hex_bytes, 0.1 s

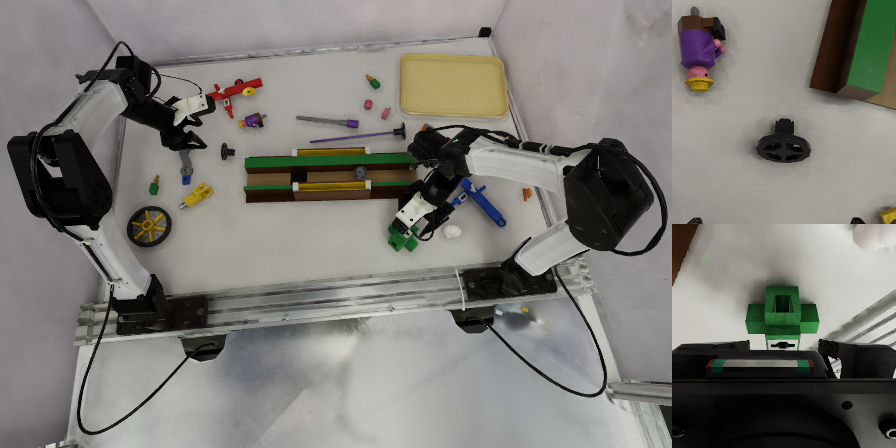R 163 812 308, -35 87 -35, 68 -2 -73, 64. L -346 771 529, 48 86 16, 29 2 -96, 64. Camera 885, -1 93 36, 100 2 0

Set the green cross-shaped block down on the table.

80180683B8088007F750A800800800800800800508
